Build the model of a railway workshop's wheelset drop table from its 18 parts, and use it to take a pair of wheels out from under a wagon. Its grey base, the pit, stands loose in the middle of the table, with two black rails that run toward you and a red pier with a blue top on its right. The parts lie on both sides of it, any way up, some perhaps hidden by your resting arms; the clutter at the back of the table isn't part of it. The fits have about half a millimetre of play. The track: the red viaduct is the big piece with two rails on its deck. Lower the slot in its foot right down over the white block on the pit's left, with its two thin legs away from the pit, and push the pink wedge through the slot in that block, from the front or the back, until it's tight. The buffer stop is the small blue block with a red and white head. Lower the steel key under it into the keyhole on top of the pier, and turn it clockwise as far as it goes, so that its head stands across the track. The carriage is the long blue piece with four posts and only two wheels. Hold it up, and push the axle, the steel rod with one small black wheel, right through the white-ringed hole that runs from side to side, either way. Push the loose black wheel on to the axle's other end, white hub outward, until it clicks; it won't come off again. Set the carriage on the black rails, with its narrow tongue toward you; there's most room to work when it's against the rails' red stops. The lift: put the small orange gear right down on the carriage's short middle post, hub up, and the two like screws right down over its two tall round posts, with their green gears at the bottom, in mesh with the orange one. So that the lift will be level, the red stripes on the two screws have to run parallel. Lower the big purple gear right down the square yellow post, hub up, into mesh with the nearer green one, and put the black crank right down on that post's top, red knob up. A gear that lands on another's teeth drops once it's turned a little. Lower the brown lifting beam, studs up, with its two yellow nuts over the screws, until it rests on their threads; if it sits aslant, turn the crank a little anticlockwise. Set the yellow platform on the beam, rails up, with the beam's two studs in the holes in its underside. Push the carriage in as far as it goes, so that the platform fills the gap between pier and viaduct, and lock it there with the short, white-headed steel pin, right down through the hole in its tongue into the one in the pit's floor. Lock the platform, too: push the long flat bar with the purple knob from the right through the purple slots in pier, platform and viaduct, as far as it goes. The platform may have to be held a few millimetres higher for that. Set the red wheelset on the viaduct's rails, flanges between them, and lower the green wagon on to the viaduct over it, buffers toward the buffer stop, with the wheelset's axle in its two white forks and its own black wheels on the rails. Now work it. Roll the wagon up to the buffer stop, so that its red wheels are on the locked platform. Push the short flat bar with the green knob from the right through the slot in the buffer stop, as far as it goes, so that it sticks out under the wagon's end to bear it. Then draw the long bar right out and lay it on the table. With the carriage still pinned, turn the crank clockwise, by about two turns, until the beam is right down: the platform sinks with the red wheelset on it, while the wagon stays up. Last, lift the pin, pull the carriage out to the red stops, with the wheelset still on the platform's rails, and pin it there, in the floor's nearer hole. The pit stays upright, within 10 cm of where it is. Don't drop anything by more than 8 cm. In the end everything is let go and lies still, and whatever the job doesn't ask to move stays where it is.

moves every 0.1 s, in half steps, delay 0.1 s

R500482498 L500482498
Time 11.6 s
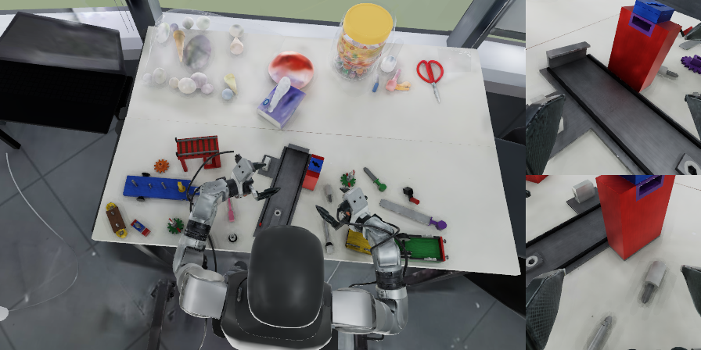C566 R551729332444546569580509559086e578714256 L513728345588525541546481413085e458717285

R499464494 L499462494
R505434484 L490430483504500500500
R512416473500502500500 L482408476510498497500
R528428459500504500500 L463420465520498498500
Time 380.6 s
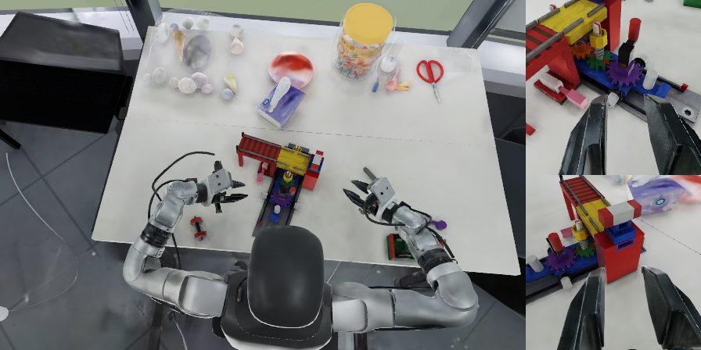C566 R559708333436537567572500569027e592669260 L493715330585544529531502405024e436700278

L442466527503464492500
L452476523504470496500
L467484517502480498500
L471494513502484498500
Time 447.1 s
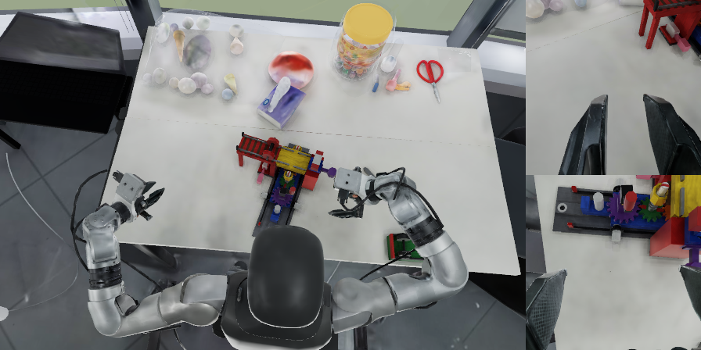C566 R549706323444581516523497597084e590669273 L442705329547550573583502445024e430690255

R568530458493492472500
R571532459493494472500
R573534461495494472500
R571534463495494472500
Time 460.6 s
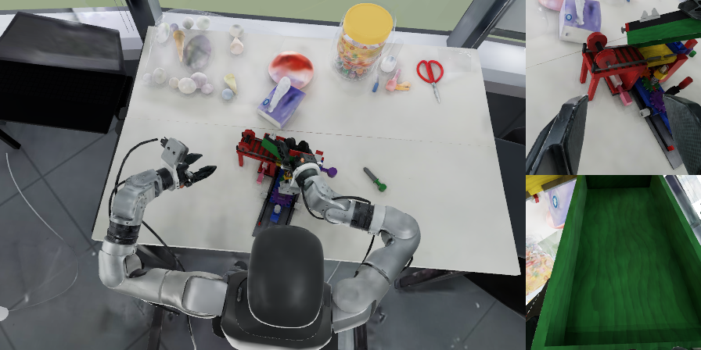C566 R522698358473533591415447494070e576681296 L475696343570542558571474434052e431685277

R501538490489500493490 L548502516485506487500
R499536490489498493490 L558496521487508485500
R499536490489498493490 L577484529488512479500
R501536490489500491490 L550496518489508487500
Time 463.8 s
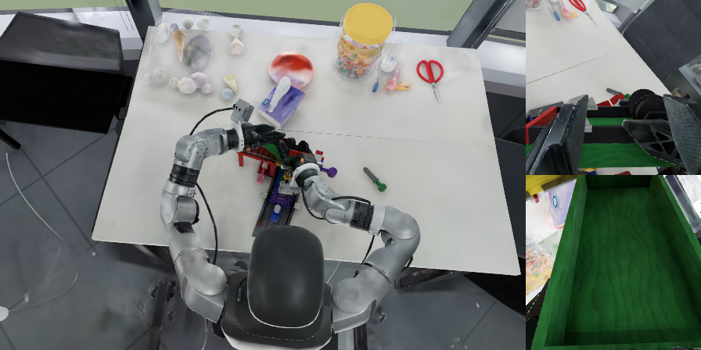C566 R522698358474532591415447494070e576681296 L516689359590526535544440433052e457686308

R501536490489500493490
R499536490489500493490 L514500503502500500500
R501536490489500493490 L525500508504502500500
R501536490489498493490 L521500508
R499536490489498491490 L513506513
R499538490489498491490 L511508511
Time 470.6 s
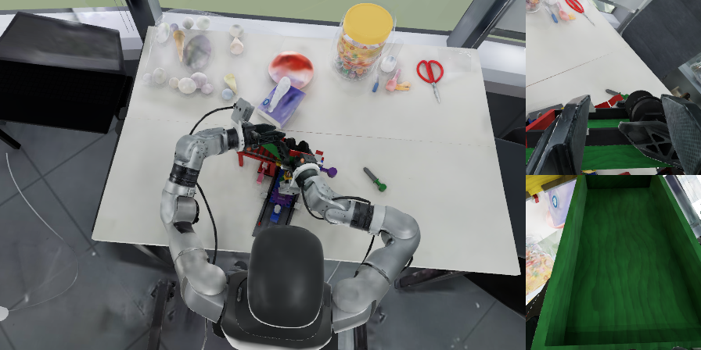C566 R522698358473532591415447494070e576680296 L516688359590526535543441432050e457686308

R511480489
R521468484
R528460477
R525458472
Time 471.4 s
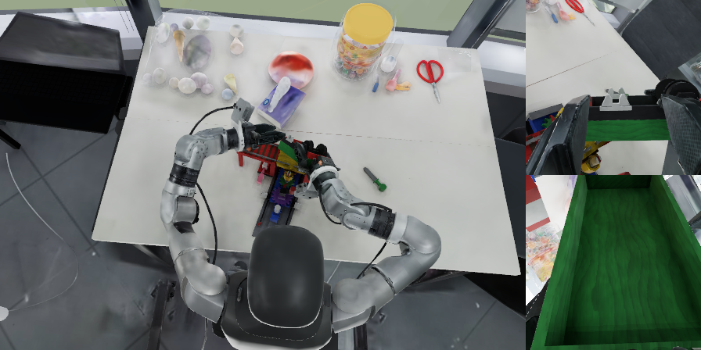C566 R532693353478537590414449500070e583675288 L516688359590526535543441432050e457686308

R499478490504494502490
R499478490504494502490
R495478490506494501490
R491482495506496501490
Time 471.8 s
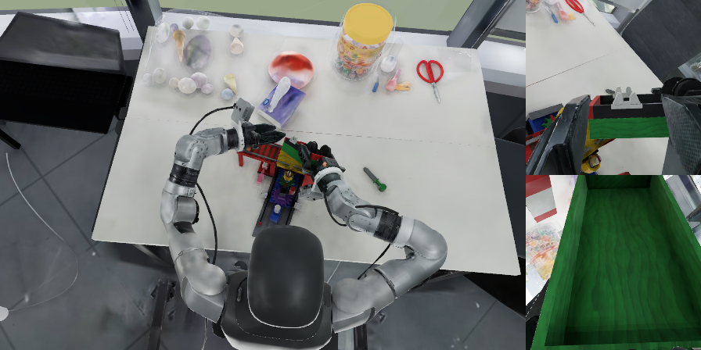C566 R535692351478537590414449499070e585674286 L516688359590526535543441432050e457686308

R488484497506496501490
R488486499506496501490
R488486499506496501490
R490486499506496501490
R490486499506496501490
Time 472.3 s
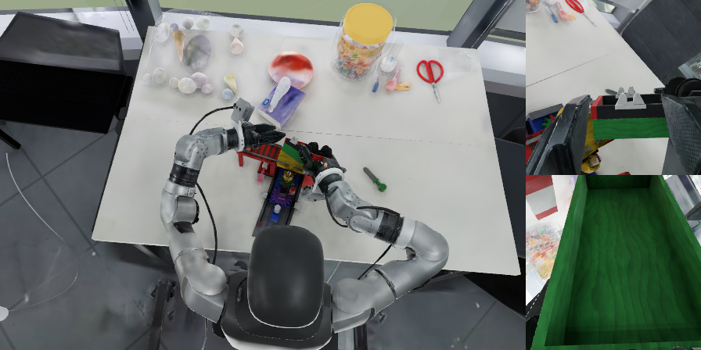C566 R535691351477537590414449499070e585673285 L516688359590526535543441432050e457686308

R492486501504498502490
R494490501
R498496500
hold
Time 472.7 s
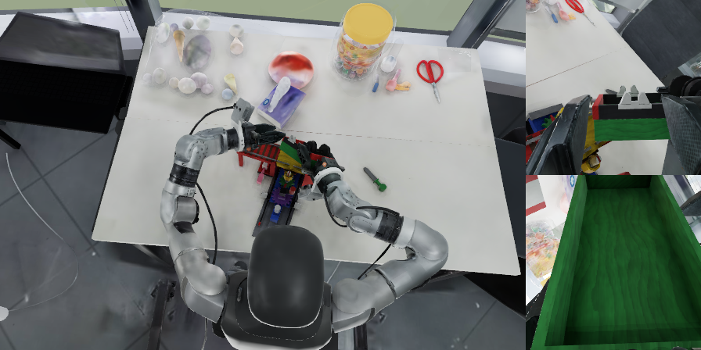C566 R533690351476535591414449497070e585673285 L516688359590526535543441432050e457686308

hold
L488504505501494506462
L475506508503490512462
L455510510504484522475
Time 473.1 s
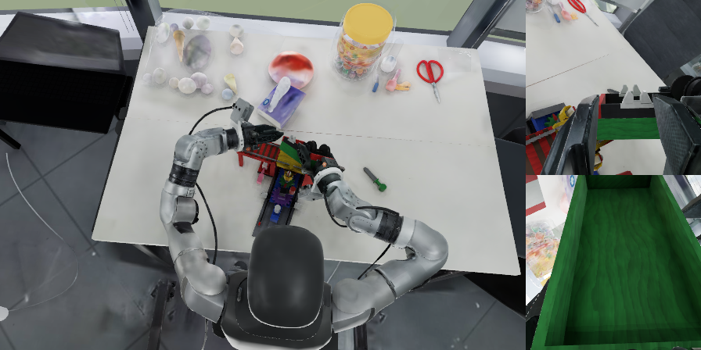C566 R533690351476535591414449497070e585673285 L515688360589527536545442432028e456686308

L445514511504478526493
L445520509505476530500
L448522505507476530500
L452524502507476530500
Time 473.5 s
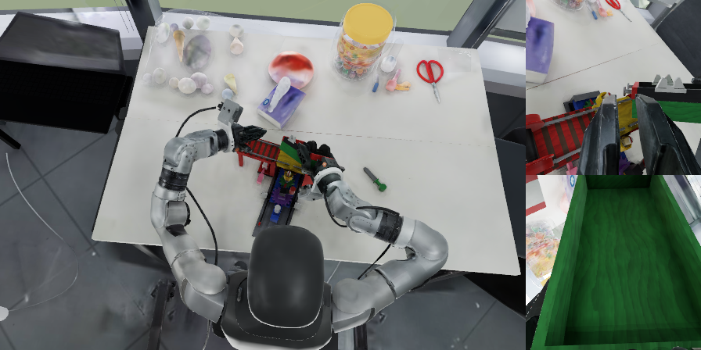C566 R533690351476535591414449497070e585673285 L506692362578540548563453438012e452685305

L454526498507476530500
L459528496507476530500
L463530493507476530500
L467534489507476530500
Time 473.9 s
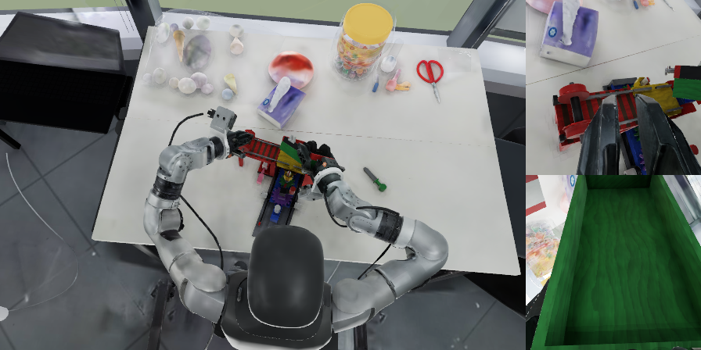C566 R533690351476535591414449497070e585673285 L498698362561551560579468447012e448688302

L469536487507474531500
L474536484507476530500
L482532484506478526500
L489526485506484518500e509536493
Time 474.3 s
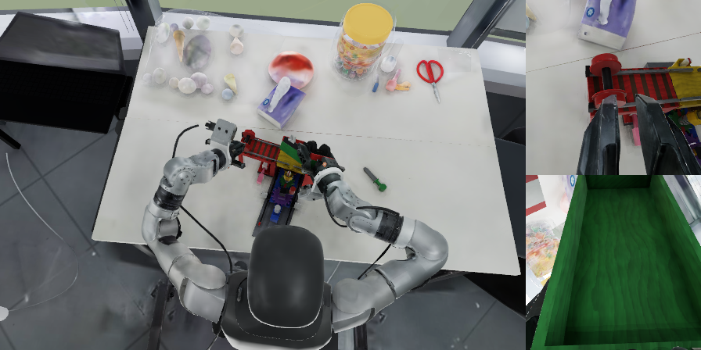C566 R533690351476535591414449497070e585673285 L493706359541559569590486458012e446692299

L493522489505486514500e514534495
L491518491503488512500
L488514495503490512500
L493516493503492510500
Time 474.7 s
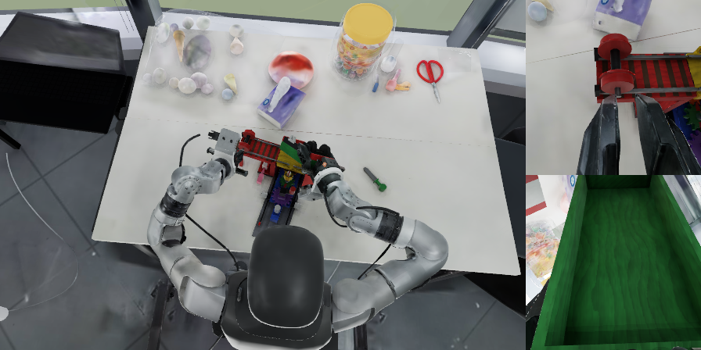C566 R533690351476535591414449497070e585673285 L492710357531560574593495465012e448697298

L497518492501492508500
L499520492501492508500
L497520492501492508500
L497516494501496506500
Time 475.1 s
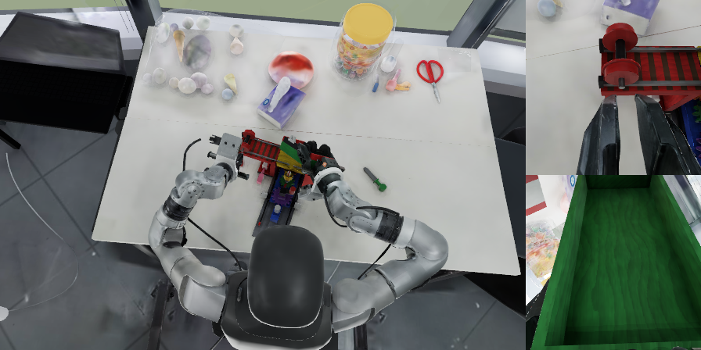C566 R533690351476535591414449497070e585673285 L491712356525560576595500469012e448699297

L498508498e510514499
L498506500e510512501
L494504503
L488504505500494504500
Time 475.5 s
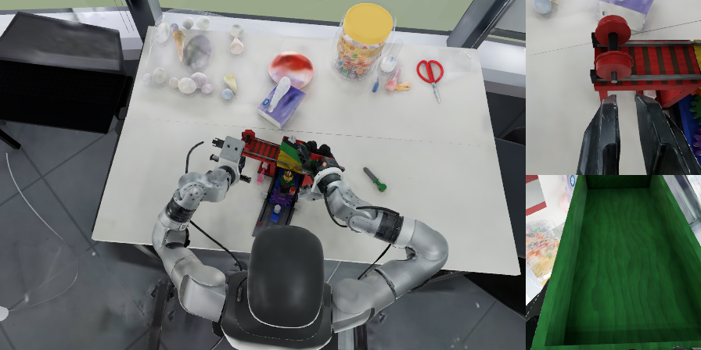C566 R533690351476535591414449497070e585673285 L492713354525561575595501468012e449701297

L492506503
L494506503
L498504502
hold
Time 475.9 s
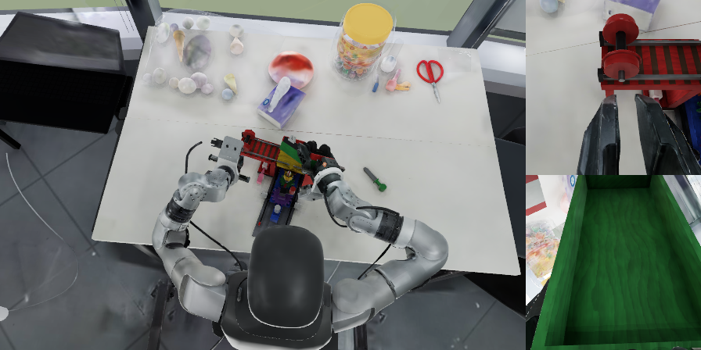C566 R533690351476535591414449497070e585673285 L491713355523561576595502470012e449701297

hold
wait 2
L502504504
L503506510
L505510516
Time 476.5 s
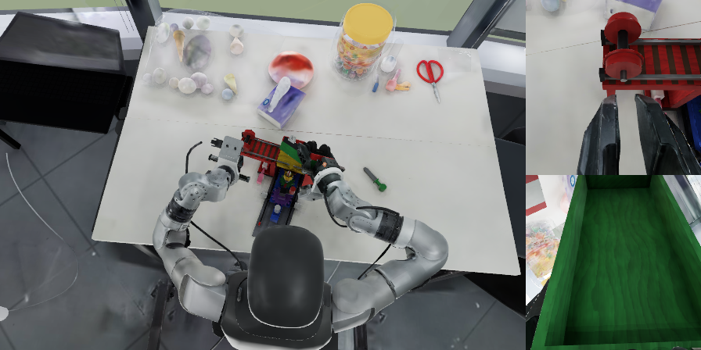C566 R533690351476535591414449497070e585673285 L491714355522561576595502470012e450701297

L506512520
L508510519
L506508518
L505506516
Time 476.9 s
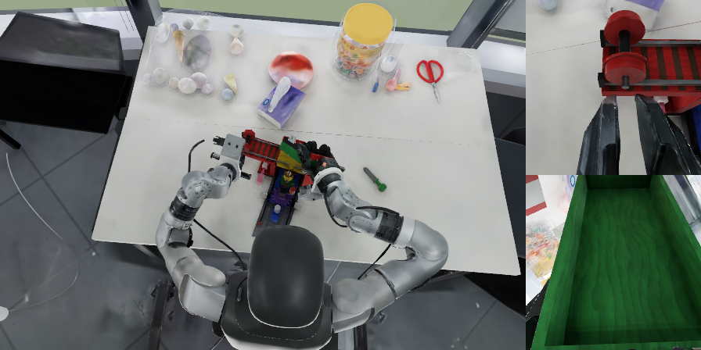C566 R533690351476535591414449497070e585673285 L492717358522562576595502470012e451702298

L505504514
L505504512
L507502511
L505500508
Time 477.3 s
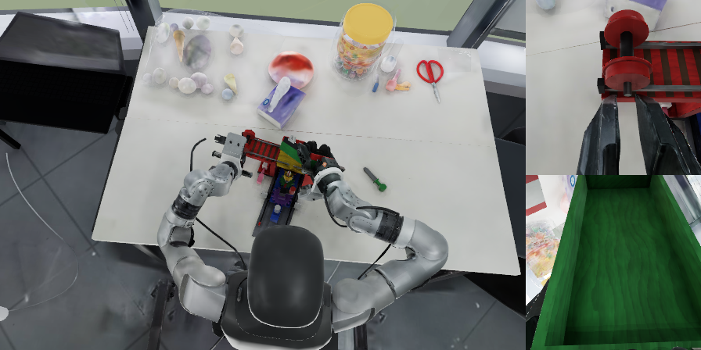C566 R533690351476535591414449497070e585673285 L492718360522562576596502471012e452702298

L505496506
L504494504
L502494502
L502494502
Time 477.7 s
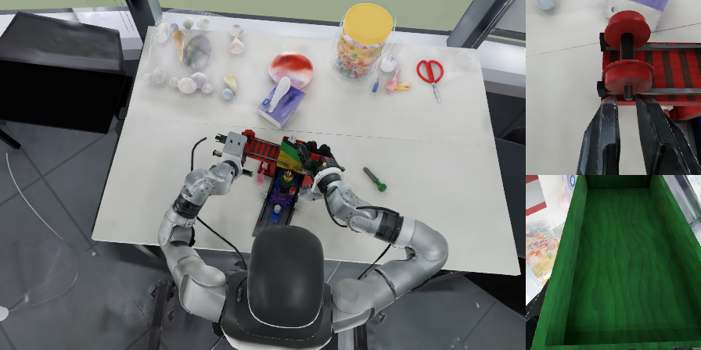C566 R533690351476535591414449497070e585673285 L492719361522562576596503471012e452702298

L504494502
L502494502
hold
hold
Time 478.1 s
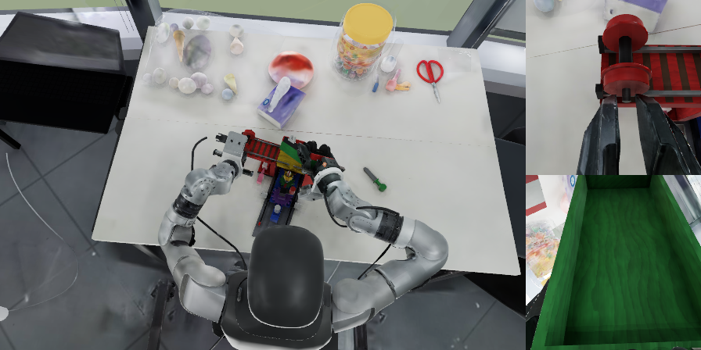C566 R533690351476535591414449497070e585673285 L493718361522561576595502470012e453702299

hold
L502500500
L504500498
L510498497
L514498495
L521500492
L529502487
L535502485
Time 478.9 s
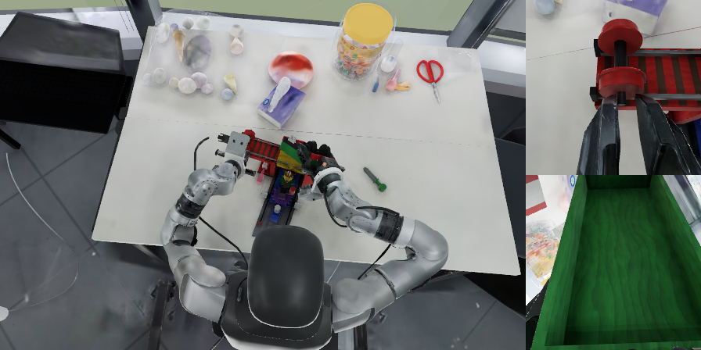C566 R533690351476535591414449497070e585673285 L495718361521561577596503471012e454702299

L535502485
L535502485
L535502487
L535502487
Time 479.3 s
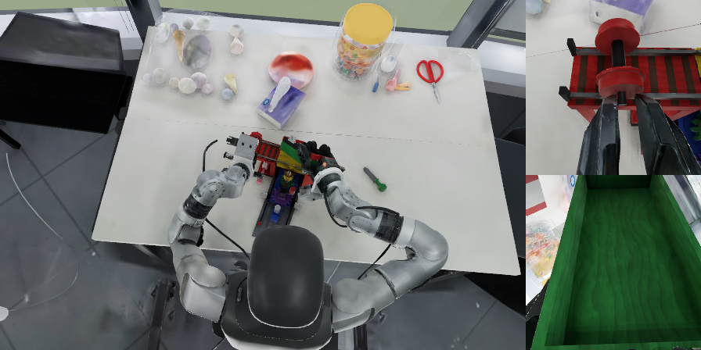C566 R533690351476535591414449497070e585673285 L500718359521561577596503471012e458704300

L535500485
L537500485
L535500485
L523502490
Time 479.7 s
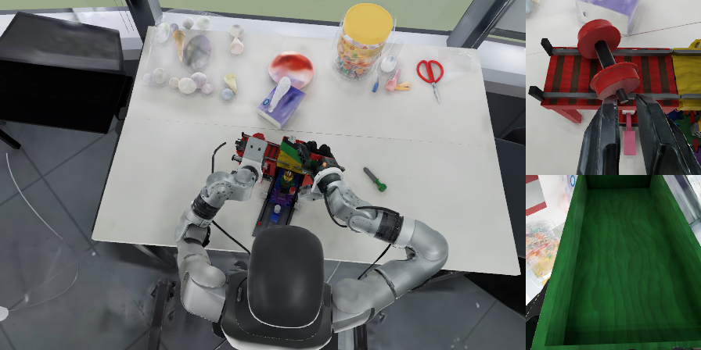C566 R533690351476535591414449497070e585673285 L505718357521561577596503471012e461705301

L521502490
L521500490
L521500490
L519502490
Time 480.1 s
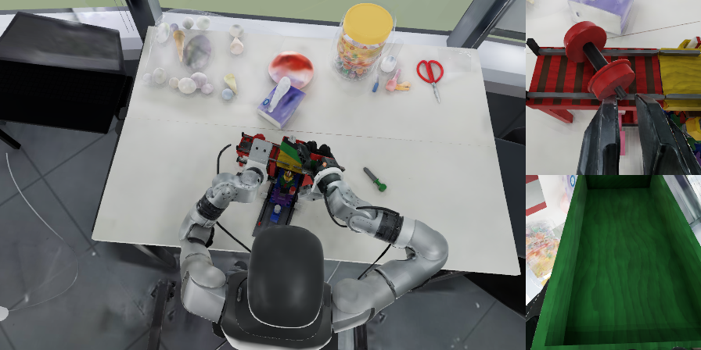C566 R533690351476535591414449497070e585673285 L508718356521560577596503471012e463706301

L519502490
L519502490
L519500490
L515500493
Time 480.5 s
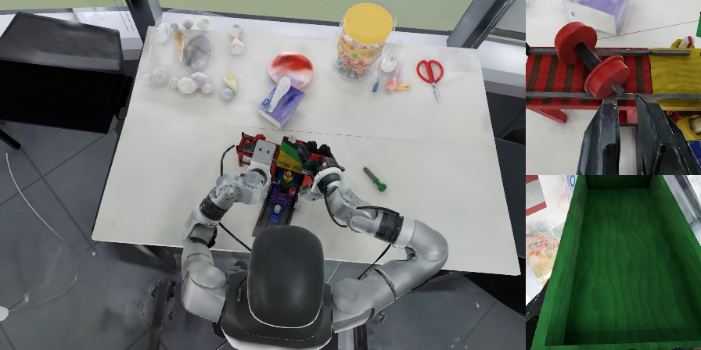C566 R533690351476535591414449497070e585673285 L510718356521560577596503471012e465706301

L511500493
L507502493
L507502493
L509502493
L508502495
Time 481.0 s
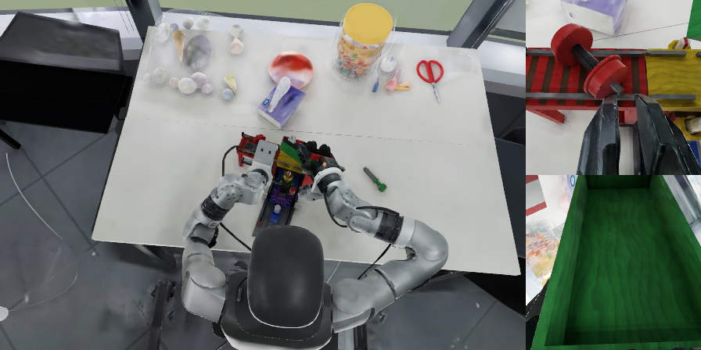C566 R533690351476535591414449497070e585673285 L511718355521560577596503471012e466706302

L506502495
L504502498
hold
hold
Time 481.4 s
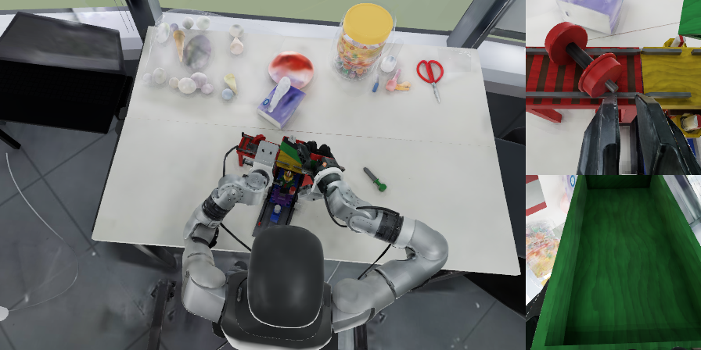C566 R533690351476535591414449497070e585673285 L512718355522561576595503470012e466706302

hold
R510492501 L500498496
R520486502 L497496494
R537474505 L497492488
R543466506 L495490486
R531476505 L493494491
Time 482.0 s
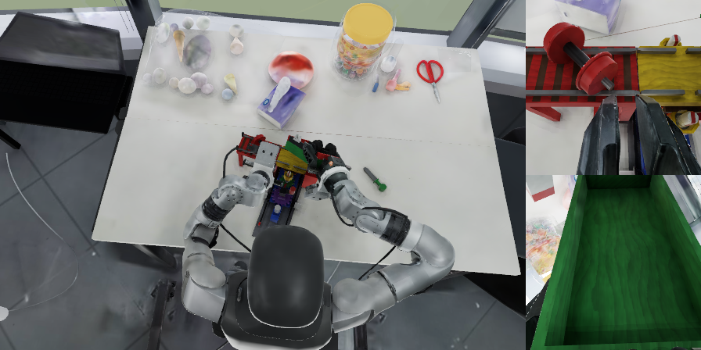C566 R538687351476535590414449497070e587671282 L512717353522560577595503470012e466706302

R522480504 L493496491
R524478504 L491496491
R533474507 L491496491
R518484504 L491498495
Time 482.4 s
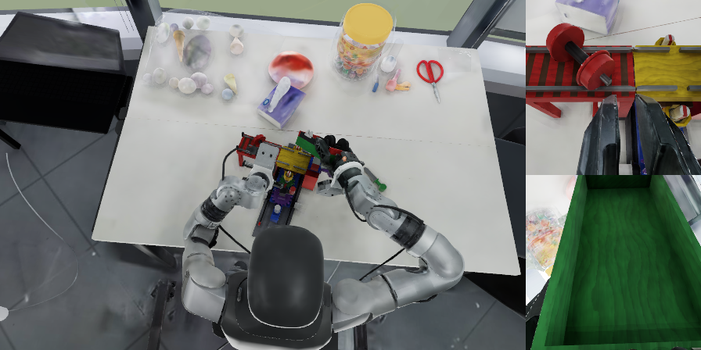C566 R544683352476535590414450497070e589668277 L512715352523560577595503469012e466706302

R514486503 L491500495498500500534
R516486503 L491500495498500500534
R518484504 L491500495500498500520
R514486505 L492500497
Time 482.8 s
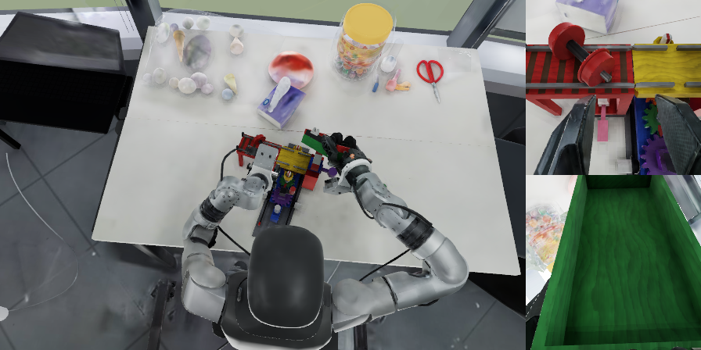C566 R547681352476536590414450496070e589667275 L511714351524560576595502469043e465706301

R514486505 L492500497
R514486505 L494500497
R514486503 L494500497
R510488503 L494500499
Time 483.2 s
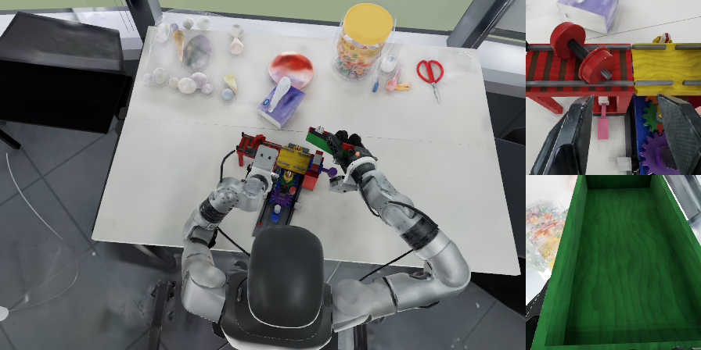C566 R550680352475536590414450496070e589666273 L511714350523560577595502469044e465707301

R506492501 L492502499
R502494502 L492502501
R500494502 L494502501
R500494502 L494504501
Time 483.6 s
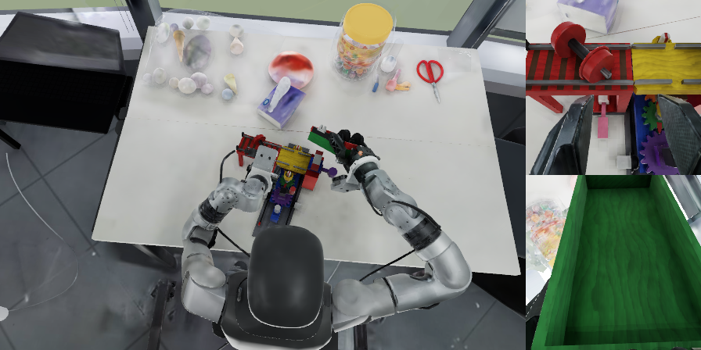C566 R551679353475536590414450496070e589666273 L511714350523560577595502469044e465707301

R500494502 L494504503
L496502502e490494501
L496502500
hold
L506498497
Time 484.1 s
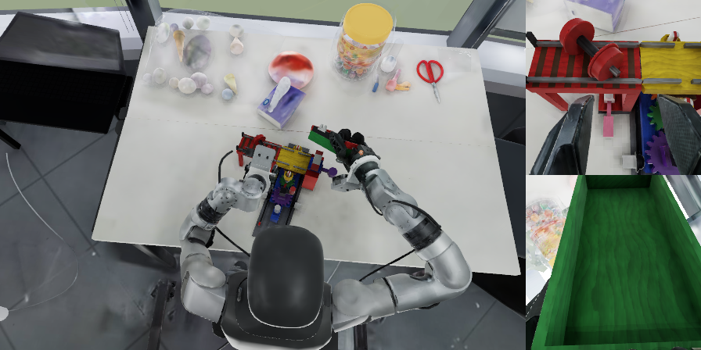C566 R551679353475535590414449497070e589666273 L510714350522560577596503471044e463706301

hold
hold
hold
hold
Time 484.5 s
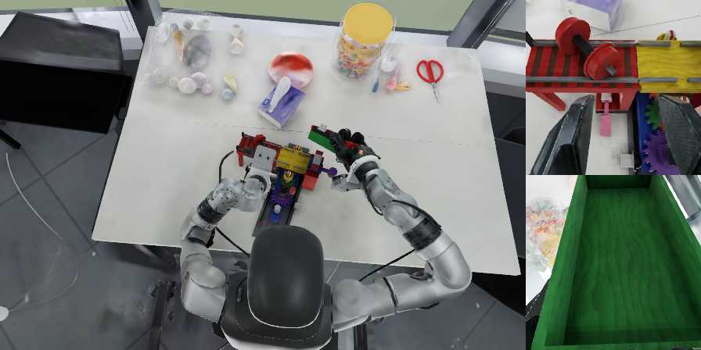C566 R551679353475535590414449496070e589666273 L510714350522560576595502470044e464706301

L498498498502492496500
L498498496503486494500
L493496495507474489500
L488496495511464489500
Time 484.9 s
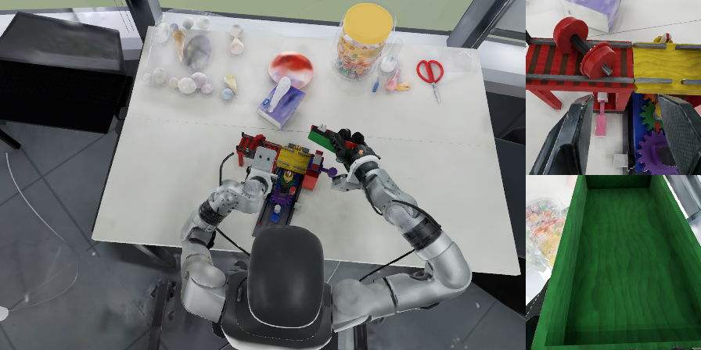C566 R551679353475535590414449496070e589666273 L511714349521559578597499474044e465707300

L488496495513458487500
L486496497515458487500
L488496499507470493500e437426538
L492496499506468495500e428296593
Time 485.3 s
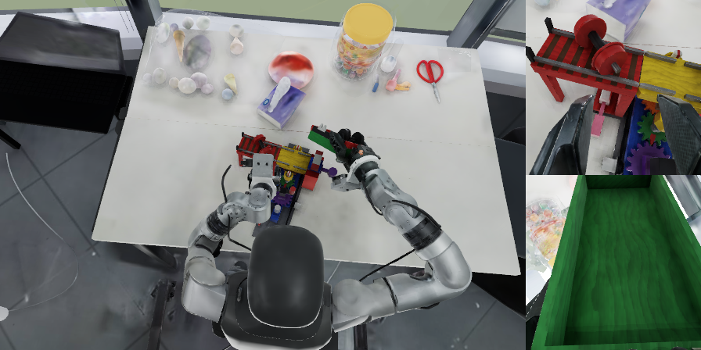C566 R551678353475535590414449496070e589666273 L510712349509551586600493494044e468708299

L493516491497462490500
L496554482489452487500
L458558500491456495500
L449546509494468501500
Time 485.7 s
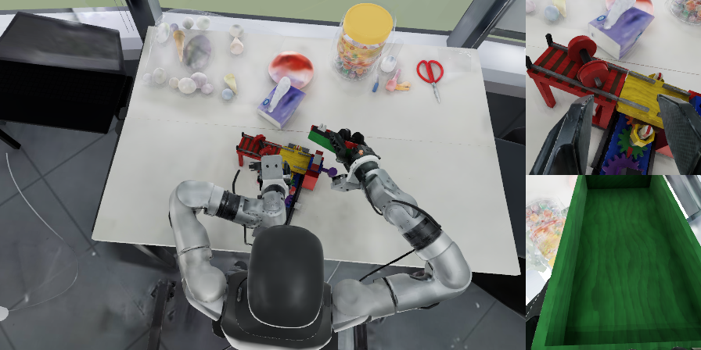C566 R551678353475535590414449496070e589666273 L514708348499546589599488507044e466676312

L467526507496484500500
L490504505
L496500504
L496500504
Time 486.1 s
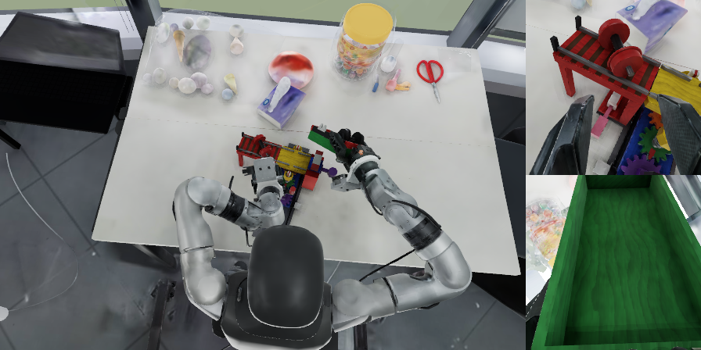C566 R551678353475535590414449496070e589666273 L509713349491548587598489517044e469672313

L498500504
hold
hold
hold
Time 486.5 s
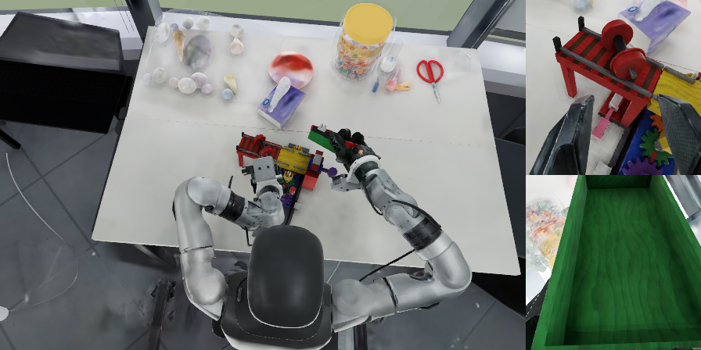C566 R551678353475535590414449496070e589666273 L508713350490548587598489518044e469673313

hold
hold
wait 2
L502498500500514498500
L502498500500528500500
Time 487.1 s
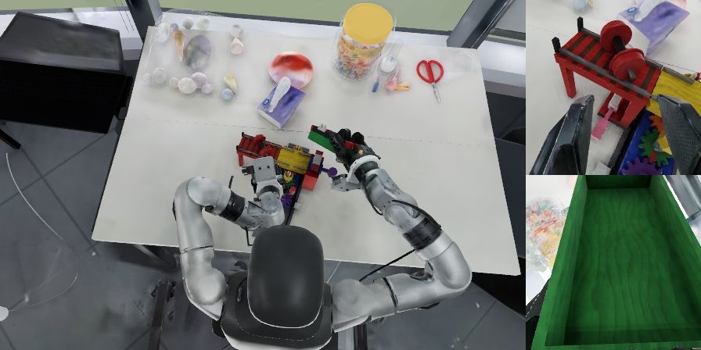C566 R551678353475535590414449496070e589666273 L508713350490548587598488517044e468672313

L504498498500538500500
L510502495500542502500e440504479
L507504493498530502500e459508486
L512500495500518500500
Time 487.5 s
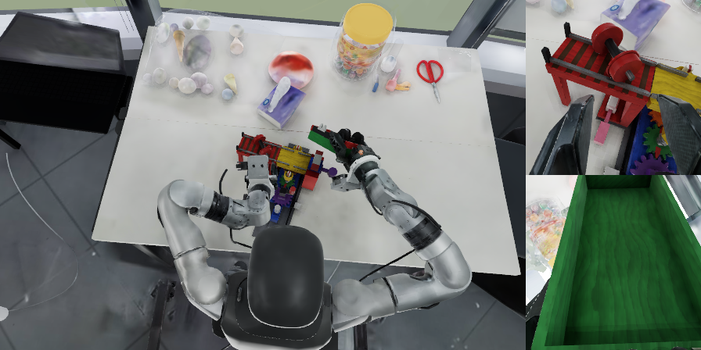C566 R551678353475535590414449496070e589666273 L507713350506548588599489500044e460672310

L514494497502508498500
L506496497
L504498498
L504498498
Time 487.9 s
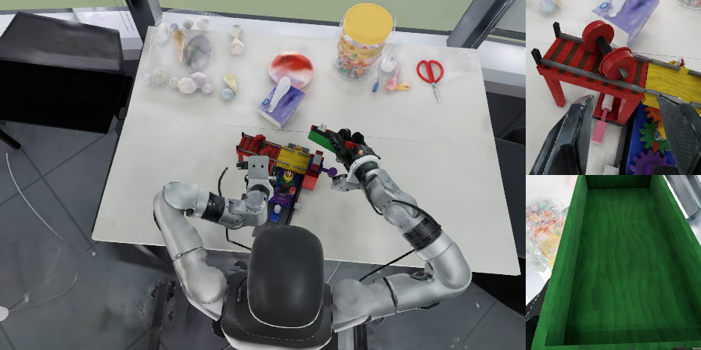C566 R551678353475535590414449496070e589666273 L508713349510548587599489494044e458672310

hold
hold
Le486524495
Le475552488
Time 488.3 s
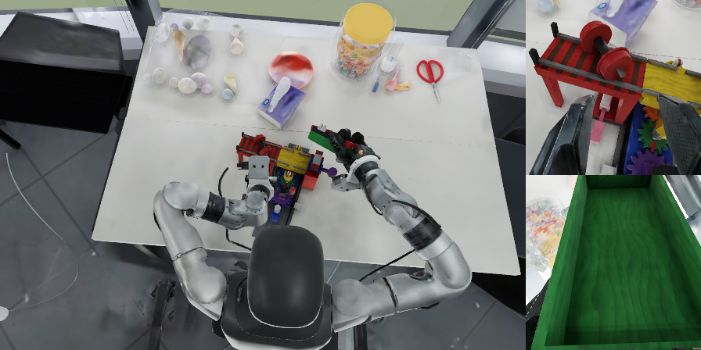C566 R551678353475535590414449496070e589666273 L509713349511548587599488494044e458674309

L500494504e472570482
L501484508e478572480
L499482508e486576477
L495488507e491582473
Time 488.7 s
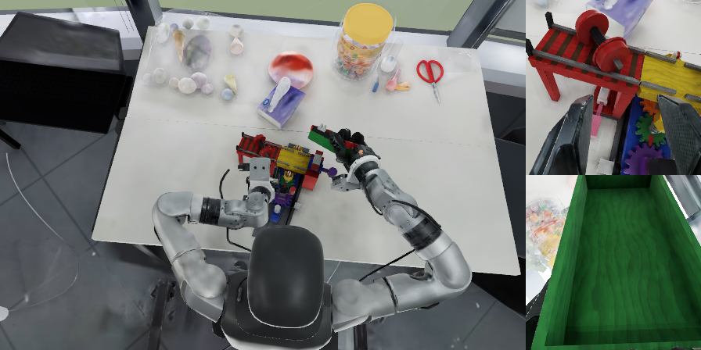C566 R551678353475535590414449496070e589666273 L510714348513549586599487493044e455684307

L487492509e499588468
L483498508502494504500e507592465
L479498508500494504500e519590462
L479502508500494502500e528588459
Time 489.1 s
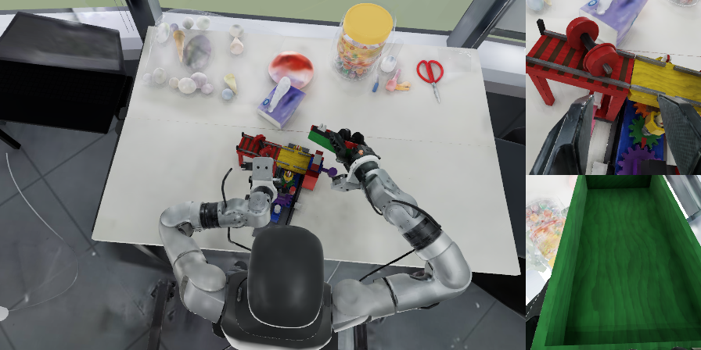C566 R551678353475535590414449496070e589666273 L512712348514548587599487491044e456697304

L476506506498492502500e536584457
L478508504498492502500e548578457
L480510502496494502500e558572456
L480512502496494502500e566564456
